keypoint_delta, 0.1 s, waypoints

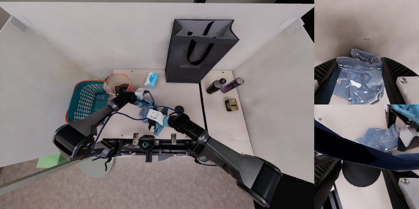R -25 576 64, -51 85 12, 37 9 92, 74. L -75 650 181, 34 94 6, 93 -33 -15, 70. Camera 690, 0 96 28, 100 0 0

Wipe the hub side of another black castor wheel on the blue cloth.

R494512499516509518498499485 L497503502477508503524492495
